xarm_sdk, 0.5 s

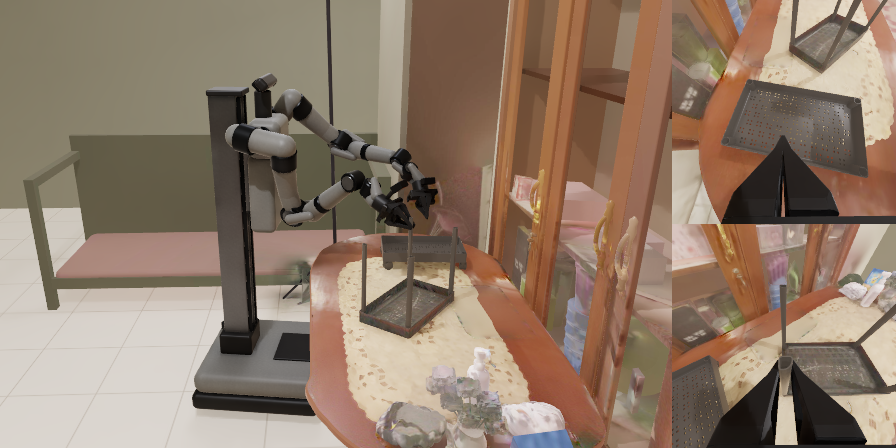R 553 -336 213, 78 -46 -42, -51 -86 0, 13. L 617 -60 150, 20 -71 -67, -96 -28 0, 0. Base. Camera 502 -2062 842, -10 93 -34, 99 10 0
right.set_servo_cartesian([553.0, -336.0, 212.6, -179.6, -64.9, -31.1])
right.set_gripper_position(119)
left.set_servo_cartesian([616.8, -59.7, 150.0, 179.8, -47.9, -73.8])
left.set_gripper_position(0)
base.move(0.0, 0.0, 0.0)

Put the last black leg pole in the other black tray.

right.set_servo_cartesian([550.2, -336.9, 195.2, -180.6, -62.8, -30.4])
right.set_gripper_position(382)
left.set_servo_cartesian([616.8, -59.7, 149.9, 179.8, -47.8, -73.8])
